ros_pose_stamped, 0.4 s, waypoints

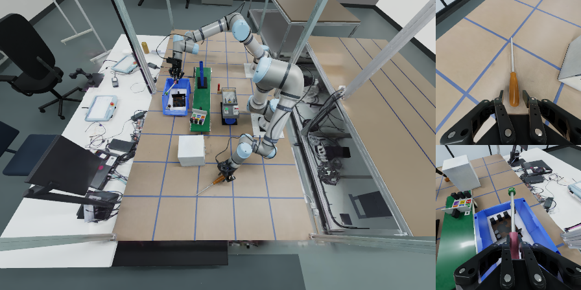R 777 68 174, 14 57 -81, 94 -34 -7, 20. L 389 841 48, 35 23 -91, 55 -83 0, 49. Camera 461 1142 1032, -4 -49 -87, -100 0 5
right_pose: {position: {x: 0.7769, y: 0.0683, z: 0.1743}, orientation: {x: -0.784, y: -0.539, z: -0.232, w: 0.204}}
right_gripper: {position: 0.0205}
left_pose: {position: {x: 0.3895, y: 0.8411, z: 0.0484}, orientation: {x: -0.935, y: -0.283, z: -0.203, w: 0.060}}
left_gripper: {position: 0.0488}

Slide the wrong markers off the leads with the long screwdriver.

right_pose: {position: {x: 0.7768, y: 0.0685, z: 0.1743}, orientation: {x: -0.783, y: -0.539, z: -0.232, w: 0.204}}
right_gripper: {position: 0.0003}
left_pose: {position: {x: 0.3873, y: 0.8297, z: 0.0625}, orientation: {x: -0.943, y: -0.232, z: -0.234, w: 0.050}}
left_gripper: {position: 0.0316}
